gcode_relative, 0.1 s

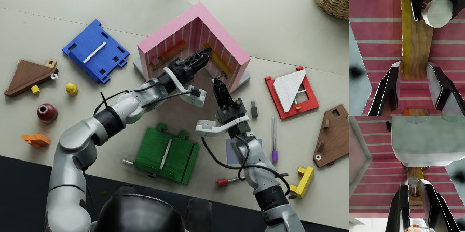R 381 -69 127, 82 57 -1, 2 0 100, 13. L 442 -38 133, 75 -66 -2, -2 1 -100, 30. Camera 77 -32 936, 25 5 -97, 20 -98 0

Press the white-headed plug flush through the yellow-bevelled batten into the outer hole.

T1 G91 G1 X-0.5 Y0.6 Z0.0 A0.0 B0.0 C0.0 S0.0
T2 G91 G1 X0.0 Y0.0 Z0.0 A0.0 B0.0 C0.0 S0.0
